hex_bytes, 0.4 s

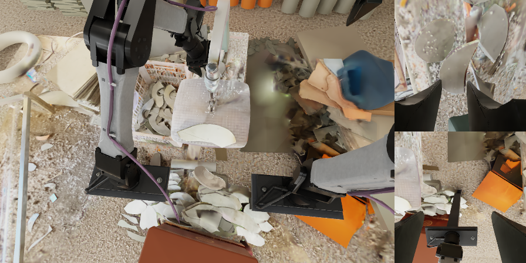R 305 256 321, 3 89 46, 99 3 -11, 85. L -3 607 502, 35 92 20, 93 -31 -17, 31. Camera 1073, -5 92 39, 100 5 0

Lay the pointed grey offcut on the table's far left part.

8008008008008008000327F980F8037EC800814BA2
